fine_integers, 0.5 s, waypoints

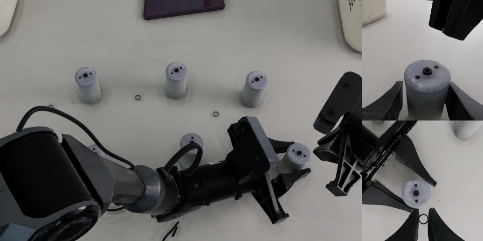R 266 -236 103, 25 36 -90, 83 -56 0, 12. L 273 -206 36, 34 -90 -27, -94 -35 0, 44. Camera -2 -6 701, 46 -3 -89, -1 -100 3
26577,-23634,10259,-25390,-13473,-5868,1168,27344,-20581,3627,17027,-11749,12874,4366

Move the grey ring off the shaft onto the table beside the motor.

27501,-26395,4964,-25834,-13721,-5051,1100,26055,-16741,7578,17223,-11797,12762,6232
